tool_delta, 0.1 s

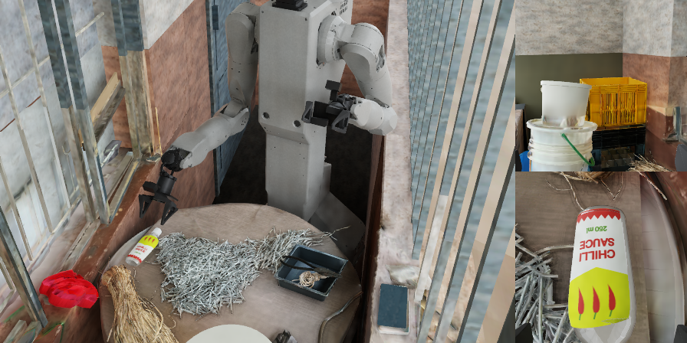R -354 1240 1533, -32 65 -69, -91 0 42, 80. L 175 828 1466, -46 -23 -86, -88 0 48, 89. Camera 1336, 0 56 83, 100 0 0

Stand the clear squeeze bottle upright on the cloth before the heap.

R491500533501492499501 L500500500
